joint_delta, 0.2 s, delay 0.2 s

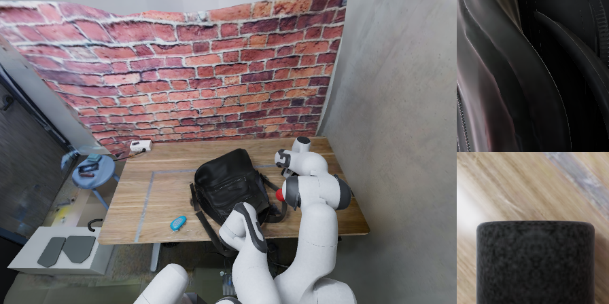R joints -9 45 -5 -93 5 138 -18, 670 -405 74, 0 0 -100, 73 -68 0, 78. L joints 52 -54 -101 -150 58 188 4, 352 -61 127, 74 8 -67, -67 -7 -74, 64. Camera -71 -5 1165, 65 0 -76, -4 -100 -3

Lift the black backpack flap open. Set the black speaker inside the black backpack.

R502513500510499504504500 L493542528498515475526495
